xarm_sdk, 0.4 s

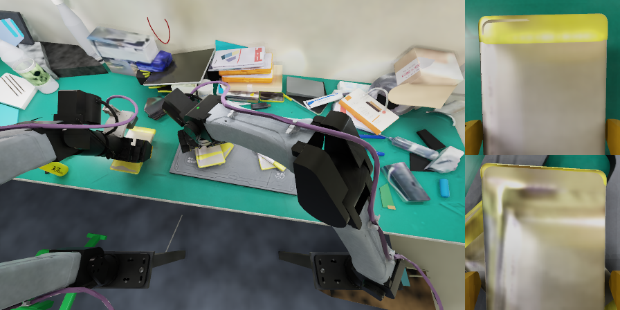R 363 90 34, 38 11 -92, 29 -96 1, 93. L 317 302 60, 40 -8 -91, -18 -98 0, 84. Camera 58 1 552, 43 0 -90, 1 -100 0
right.set_servo_cartesian([363.0, 89.9, 34.3, 179.5, -23.5, 17.2])
right.set_gripper_position(846)
left.set_servo_cartesian([316.6, 301.5, 60.2, 179.9, -24.2, -10.5])
left.set_gripper_position(770)

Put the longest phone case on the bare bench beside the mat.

right.set_servo_cartesian([363.0, 89.8, 33.6, 179.4, -23.4, 17.3])
right.set_gripper_position(654)
left.set_servo_cartesian([316.4, 301.7, 60.0, 179.9, -24.2, -10.5])
left.set_gripper_position(654)
